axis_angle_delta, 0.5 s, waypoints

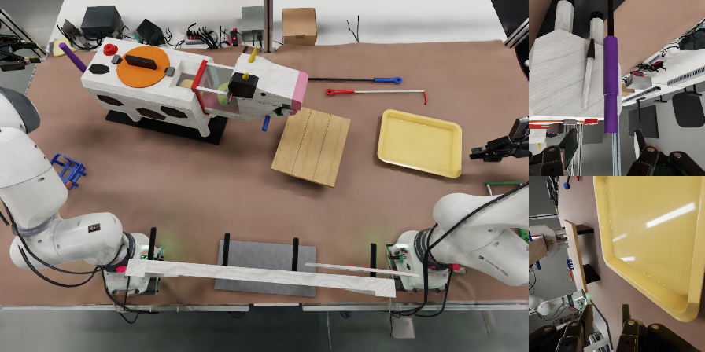R 328 -752 141, 0 91 -42, -18 -41 -90, 31. L 623 794 368, 38 -82 -42, 91 42 1, 59. Camera -85 10 1040, 35 2 -94, 0 -100 -2

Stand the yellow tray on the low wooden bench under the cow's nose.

right position: 4.1 -6.1 -3.8; rotation: -0.73 -0.35 -0.59 12.4; gripper: 3.0
left position: 0.0 0.0 0.0; gripper: 5.9
